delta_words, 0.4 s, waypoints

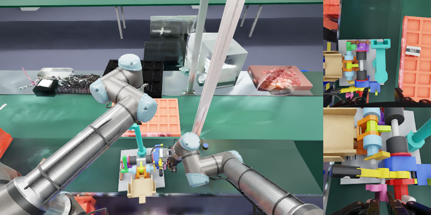R 35 875 409, -25 96 16, -5 -18 98, 14. L -106 633 515, 1 100 1, -7 -1 100, 48. Camera 974, 0 73 68, 100 0 0

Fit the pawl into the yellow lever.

R left 6 down 1 tipleft 1 close 14 L down 1 near 1 tipaway 0 close 1
